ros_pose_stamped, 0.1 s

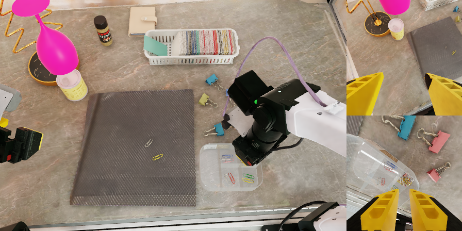R 193 -201 60, 0 0 -100, 57 -82 0, 20. L 235 304 166, 52 -25 -82, -42 -91 1, 79. Camera -21 -11 703, 45 -1 -89, -5 -100 -1
right_pose: {position: {x: 0.1928, y: -0.2006, z: 0.0605}, orientation: {x: 0.954, y: 0.301, z: -0.002, w: 0.001}}
right_gripper: {position: 0.0196}
left_pose: {position: {x: 0.2348, y: 0.3039, z: 0.1657}, orientation: {x: 0.931, y: -0.204, z: 0.294, w: 0.068}}
left_gripper: {position: 0.0794}

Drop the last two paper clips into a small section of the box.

right_pose: {position: {x: 0.1939, y: -0.2001, z: 0.0625}, orientation: {x: 0.954, y: 0.301, z: -0.002, w: 0.000}}
right_gripper: {position: 0.0215}
left_pose: {position: {x: 0.2347, y: 0.3039, z: 0.1655}, orientation: {x: 0.931, y: -0.204, z: 0.293, w: 0.069}}
left_gripper: {position: 0.0797}
